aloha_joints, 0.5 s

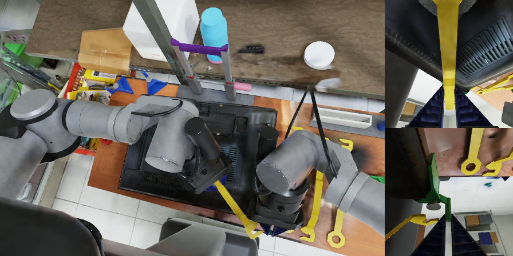R joints -44 -67 66 -118 -87 86 -30, 101 -244 121, -50 1 -87, -3 -100 1, 11. L joints -70 21 -69 -100 76 79 -47, 193 -101 156, -22 -21 -95, 72 -70 -1, 18. Camera 179 -173 854, 22 23 -95, 18 -96 -20
[-1.230, 0.368, -1.208, -1.748, 1.333, 1.378, -0.814, 0.17, -0.764, -1.175, 1.149, -2.060, -1.518, 1.506, -0.524, 0.10]

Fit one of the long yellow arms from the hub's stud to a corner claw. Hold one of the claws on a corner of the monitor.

[-1.203, 0.355, -1.229, -1.710, 1.293, 1.346, -0.836, 0.00, -0.764, -1.175, 1.149, -2.060, -1.518, 1.505, -0.524, 0.00]
